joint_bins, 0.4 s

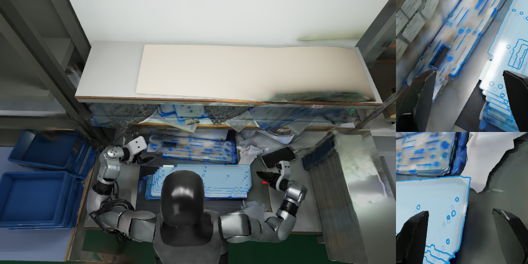R joints -11 -52 -35 13 27 65 74, 244 -312 103, 62 55 -56, 15 -79 -60, 53. L joints -45 72 5 -19 -27 58 -73, 294 164 221, 40 -65 -65, -90 -41 -15, 57. Camera -101 -15 1084, 49 -2 -87, 0 -100 2

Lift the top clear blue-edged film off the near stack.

114 122 148 162 138 119 129 149 101 127 104 131 129 122 119 175
